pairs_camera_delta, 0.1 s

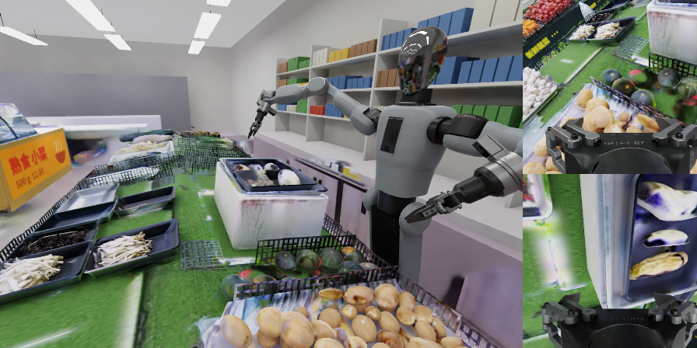R -67 -231 1568, -39 91 -16, 34 -2 -94, 102. L 348 112 598, -78 52 35, 46 9 88, 102. Camera 593, 0 -96 -29

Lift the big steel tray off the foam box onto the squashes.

R: rotation rx=-0.1 ry=+0.0 rz=+0.0 | L: position x=-58 y=-17 z=+30 rotation rx=-9.3 ry=+11.3 rz=+4.0
